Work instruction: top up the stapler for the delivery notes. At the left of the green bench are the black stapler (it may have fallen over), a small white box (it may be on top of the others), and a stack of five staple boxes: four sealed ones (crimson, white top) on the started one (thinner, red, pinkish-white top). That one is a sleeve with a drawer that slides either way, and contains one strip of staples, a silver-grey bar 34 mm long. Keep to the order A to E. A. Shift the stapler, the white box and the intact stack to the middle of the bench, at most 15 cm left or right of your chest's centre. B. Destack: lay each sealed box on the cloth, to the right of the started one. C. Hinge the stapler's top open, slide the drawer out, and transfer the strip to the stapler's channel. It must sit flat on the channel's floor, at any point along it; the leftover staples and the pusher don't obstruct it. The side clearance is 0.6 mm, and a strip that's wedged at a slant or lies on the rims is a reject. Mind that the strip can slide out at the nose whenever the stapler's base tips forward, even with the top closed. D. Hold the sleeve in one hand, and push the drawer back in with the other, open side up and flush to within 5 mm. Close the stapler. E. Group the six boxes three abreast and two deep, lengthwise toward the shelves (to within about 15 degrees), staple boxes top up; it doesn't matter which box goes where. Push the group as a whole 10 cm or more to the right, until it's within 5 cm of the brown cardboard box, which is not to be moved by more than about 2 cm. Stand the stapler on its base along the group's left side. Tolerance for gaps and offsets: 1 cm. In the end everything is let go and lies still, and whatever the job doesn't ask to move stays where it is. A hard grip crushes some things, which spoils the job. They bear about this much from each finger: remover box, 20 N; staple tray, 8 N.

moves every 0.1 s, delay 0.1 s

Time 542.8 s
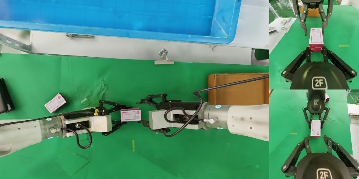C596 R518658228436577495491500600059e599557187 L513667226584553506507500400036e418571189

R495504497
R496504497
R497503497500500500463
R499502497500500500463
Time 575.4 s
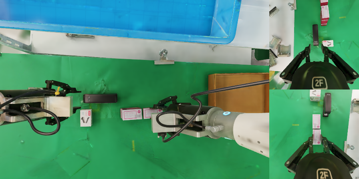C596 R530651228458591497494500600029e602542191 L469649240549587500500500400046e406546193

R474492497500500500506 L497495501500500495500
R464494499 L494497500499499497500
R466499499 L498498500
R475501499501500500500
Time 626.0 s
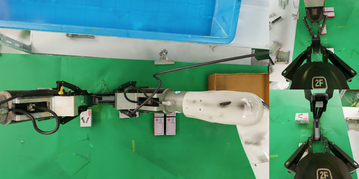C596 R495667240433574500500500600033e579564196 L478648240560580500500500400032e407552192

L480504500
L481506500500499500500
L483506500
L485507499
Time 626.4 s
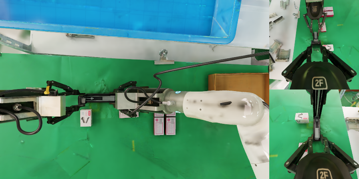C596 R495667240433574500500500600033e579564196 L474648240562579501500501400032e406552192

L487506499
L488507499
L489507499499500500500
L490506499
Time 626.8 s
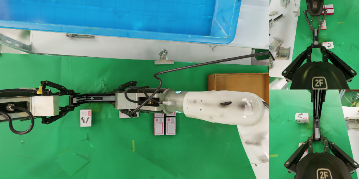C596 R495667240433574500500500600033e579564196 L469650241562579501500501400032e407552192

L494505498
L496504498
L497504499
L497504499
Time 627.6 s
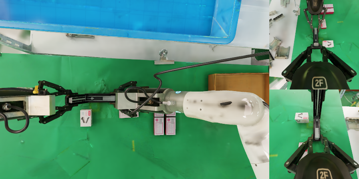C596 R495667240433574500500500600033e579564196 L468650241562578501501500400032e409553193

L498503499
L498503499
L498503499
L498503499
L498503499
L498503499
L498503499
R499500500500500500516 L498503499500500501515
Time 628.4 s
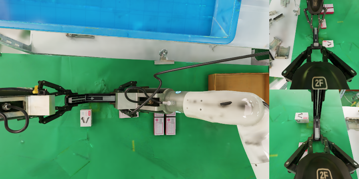C596 R495667240433574500500500600033e579564196 L468650241562578501501500400032e409553193

R500500500500500500516 L498503499500500501515
R499499501500500500512 L499500498500500500511
R499499502 L501498500
R499499502
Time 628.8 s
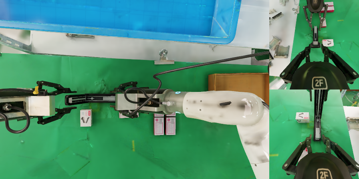C596 R495668239433575499499500600047e579564196 L467651240561579501501500400046e408553193

L502499500
L502499499
R503495501 L499492499
R505491501 L495486501
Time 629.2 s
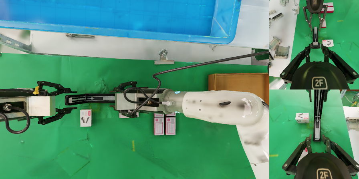C596 R495667239433575499499500600047e579563196 L467651240561579500501500400046e408552192

R512489498500500501500 L492475501
R517489494500499502500 L490468499
R516490494 L490470500
R516493490500500503500 L496470498500500503495
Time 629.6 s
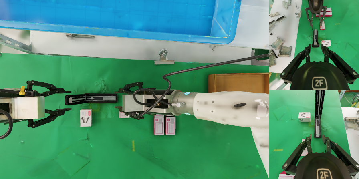C596 R500663238433574499499500600047e585562194 L465640240562579501501500400046e404547191

R520495486500499505500 L501467496500500504495
R526500482499499505500 L503463499502501503493
R515499489499500503500 L499479500501500502495
R514499489499500503500 L504480497500500503500e495478498
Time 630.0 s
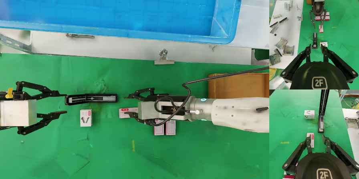C596 R509662233429570498497500600047e591563190 L466626240559581501501500400039e399537189

R518498486500499505500 L510474493500500505500e496472498
R524501484499499505500 L515467497502501504500
R516500488499500503500 L519481492501500505500
R506498491 L526491488500500505500
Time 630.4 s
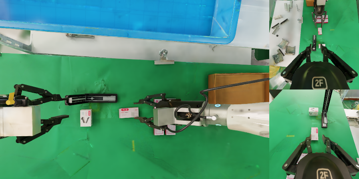C596 R517662228425566497495500600047e592564188 L470617237554584501503499400038e398530189

R506499494500500502500 L529493487501502504500
R505500498e498503500 L529497488501501505500
R499499498 L531502487501501505500
R497499499 L532503486501501504500
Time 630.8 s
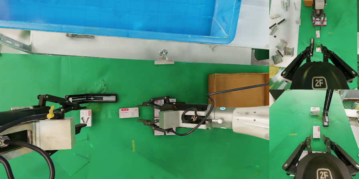C596 R519661226424565496495500600047e593565187 L484616231547588500504499400038e403526192

L526514489499502505500
L520525491498502506500
L514524493498501505500
L509526495499501504500
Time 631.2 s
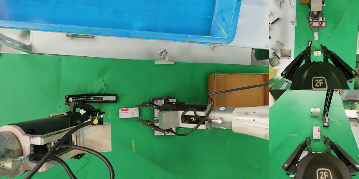C596 R519661226424565496495500600047e593565187 L493623227541591498502496400038e410526197

L505533498500500504500
L503538497500501504500
L503524498
L504524498500500503500
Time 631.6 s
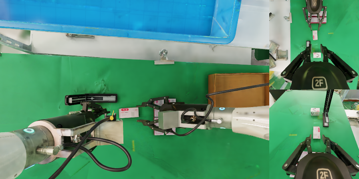C596 R519661226424565496495500600047e593565187 L495636226536593497502496400038e415531201

L504531500501499504500
L504537497500500505500
L503524497
L504520499501500502500
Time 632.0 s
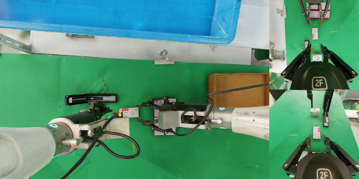C596 R518661226424565496495500600047e593565187 L496647225531595497503496400038e420535203

L503522500502499502500
L503523497501500502500
L502518498501501502500
L502514499
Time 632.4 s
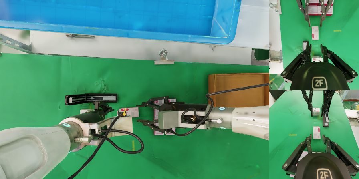C596 R518661226424565496495500600047e593565187 L497655225529596499504498400038e423539203

L502511499501500501500
L501509500
L502508499501500501500
L501508499
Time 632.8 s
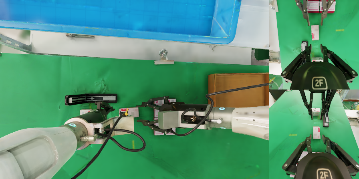C596 R518661226424565496495500600047e593565187 L497660226527596501506499400038e425542204

L502508499e504510500
L501508499500500501500e504511499
L501505499
hold
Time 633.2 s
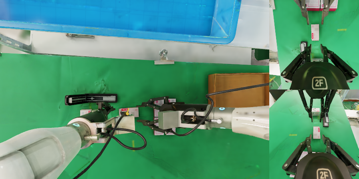C596 R518661226424565496495500600047e592565187 L498663225526597501505499400038e426544204

hold
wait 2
R498503500 L502503501
R497506500 L504506502
R494510499500501500500 L507510502
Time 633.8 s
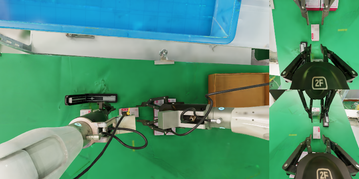C596 R518663226424565496495500600047e592566187 L498664225526597501505499400038e427546204

R491513500e500507495 L510513503501501500500
R493510501501501499500 L507511501
R495506501e503502496 L505507500
R501504500501500499495 L502503501500500500495
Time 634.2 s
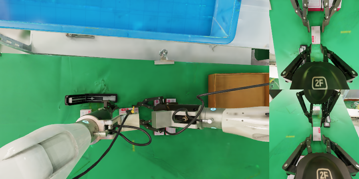C596 R515666226424565498496499600047e591568187 L501668226526597501505500400038e430548204

R503503500500500500495 L501501500500500500495
R502501500500500500495 L500500500500500500495
R499499500500500500495 L500500499500500500495
R500499501500500500495 L500500499500500500495
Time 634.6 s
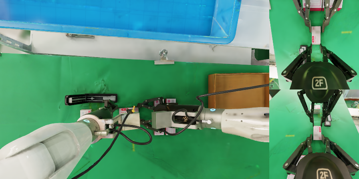C596 R515667226424565497496499600041e590569186 L501668226526597501505500400032e431548204

R502500501500500500495
R499499501500500500495
R498499500500500500495
R501500500500500500495
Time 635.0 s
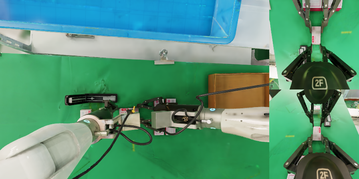C596 R515667226424565498496499600036e590568186 L501668226526597501505500400031e431548204

R502501500500500500495
R500500500500500500495
R500500500500500500509
L498500501
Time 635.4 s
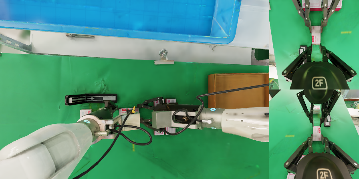C596 R515667226424565498496499600036e590568186 L501668226526597501505500400031e430548204

L497500501
L493500500e493506497
L490500500e490506496
L486501500
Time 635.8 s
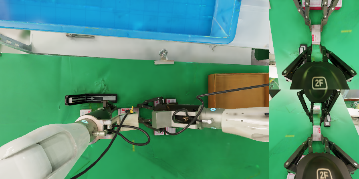C596 R515667226424565498497499600036e590568187 L499668226526597501505500400031e429549203

L486500500
L485500500
L486500499
L488499499
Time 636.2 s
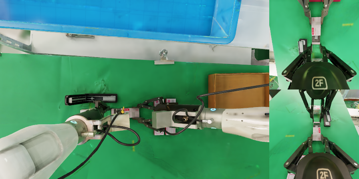C596 R515667226424565498497499600036e590568187 L493668226525597501505500400031e424549202

L490499500
L494499500
L497499500
L500499500500500500507
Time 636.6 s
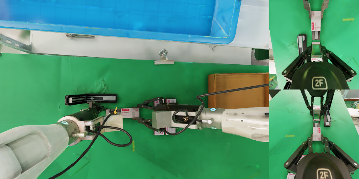C596 R515667226424565498496499600036e590568187 L489668225525597501505500400031e420549200

L501499501500500500507
L501499501500501499505
hold
hold
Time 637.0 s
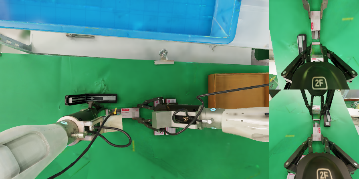C596 R515667226424565498496499600036e590568187 L489668226526597501504500400037e420549200

hold
hold
L502496500500500501500
L502492500500500502500
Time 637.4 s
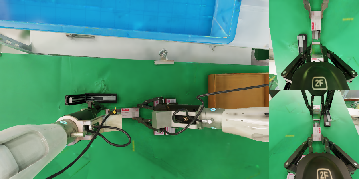C596 R515667226424565498496499600036e590568187 L489668226526597501505500400037e420549201

L505489500501501504495
L505490499500501504495
L507491499500502503495e514497505
L504493500500500503495e511499504
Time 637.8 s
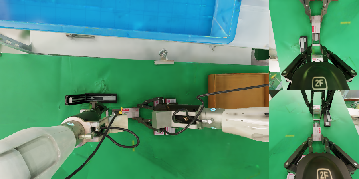C596 R515667226424565498496499600036e590568187 L491664226522598501505500400033e425546203

L504494500500500502495
L504494501500501502495
L505494501500501502495
L506495500500501502495
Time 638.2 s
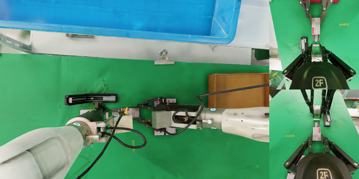C596 R515667226424565498496499600036e590568187 L494661226518598501505500400026e429545204

L503497500500500501495
L501499500500500501495
L499499500500500501495
L499499501500500500495
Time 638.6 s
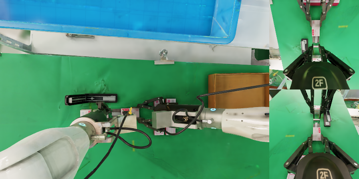C596 R515667226424565498496499600036e590568187 L495661226517598501505500400020e431544205

L498500500500501500495
L499500500500500500495
hold
hold
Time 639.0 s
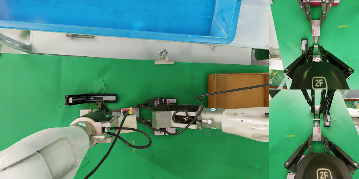C596 R515667226424565498496499600036e590568187 L494661226517598501505500400015e431544205

hold
hold
L502502500500501500500
L505503500501502500500
L511507500500503500500
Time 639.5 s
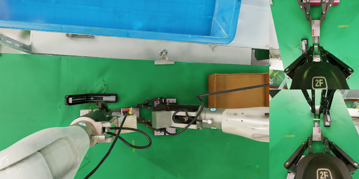C596 R515667226424565498496499600036e590568187 L495661226517598501504500400014e433545205

L515510499500505500500
L513511498
L508511498
L503510500
